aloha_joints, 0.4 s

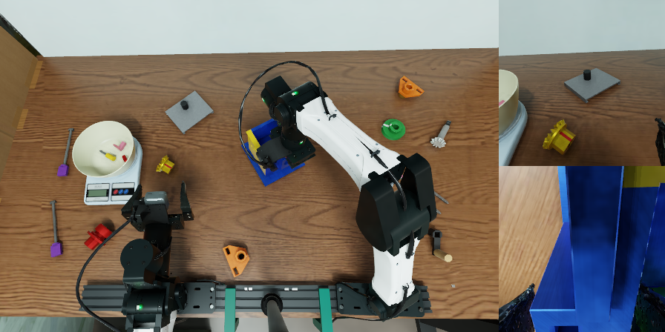R joints 31 123 103 -72 1 -90, 354 -45 94, -2 -2 -100, 86 50 -2, 59. L joints 1 1 1 -8 -3 4, 241 263 169, 98 8 -15, 7 -99 -9, 92. Camera 68 33 799, 34 4 -94, 0 -100 -4
[0.017, 0.018, 0.019, -0.147, -0.046, 0.076, 0.99, 0.548, 2.148, 1.801, -1.252, 0.011, -1.572, 0.64]

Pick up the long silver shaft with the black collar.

[0.017, 0.018, 0.019, -0.147, -0.046, 0.076, 0.99, 0.540, 2.116, 1.765, -1.231, 0.020, -1.564, 0.58]
